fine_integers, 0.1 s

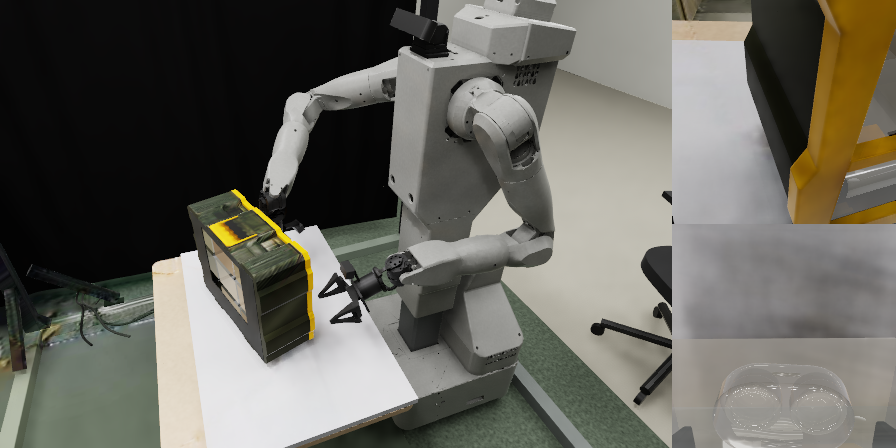R 521 -100 67, 5 1 -100, -27 96 0, 71. L 455 237 136, 94 -2 -35, -1 -100 3, 89. Camera 722 1029 969, -28 -78 -56, -94 34 0
52128,-10010,6701,-4284,30650,106,7130,45453,23734,13638,25585,175,17710,8900

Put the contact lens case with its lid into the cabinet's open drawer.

52174,-10006,6803,-4289,30672,26,7671,45418,23518,13537,25591,177,17704,8893
